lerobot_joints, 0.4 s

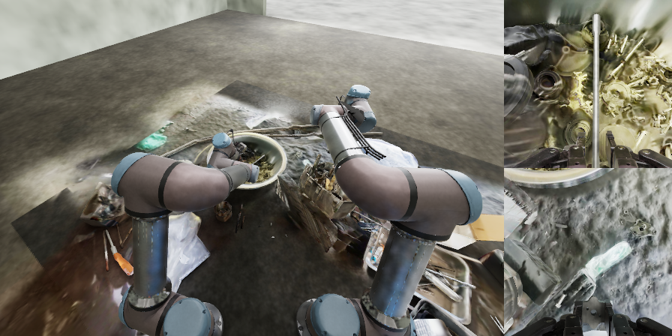R joints -59 -117 -72 -79 94 104, 672 -383 212, 2 6 -100, 95 -33 0, 25. L joints 107 -58 99 -150 -99 -154, 687 67 45, 24 -24 -94, -72 -70 0, 24. Camera -57 27 911, 66 -2 -75, -3 -100 0
{"right_j1.pos": -59.3, "right_j2.pos": -117.2, "right_j3.pos": -72.5, "right_j4.pos": -79.0, "right_j5.pos": 94.4, "right_j6.pos": 104.3, "right_grip.pos": 29, "left_j1.pos": 107.1, "left_j2.pos": -57.8, "left_j3.pos": 99.3, "left_j4.pos": -149.6, "left_j5.pos": -99.1, "left_j6.pos": -153.7, "left_grip.pos": 27}

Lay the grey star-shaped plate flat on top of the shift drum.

{"right_j1.pos": -57.5, "right_j2.pos": -104.1, "right_j3.pos": -74.6, "right_j4.pos": -92.0, "right_j5.pos": 97.5, "right_j6.pos": 116.4, "right_grip.pos": 0, "left_j1.pos": 107.2, "left_j2.pos": -61.3, "left_j3.pos": 98.8, "left_j4.pos": -145.5, "left_j5.pos": -99.1, "left_j6.pos": -153.5, "left_grip.pos": 45}
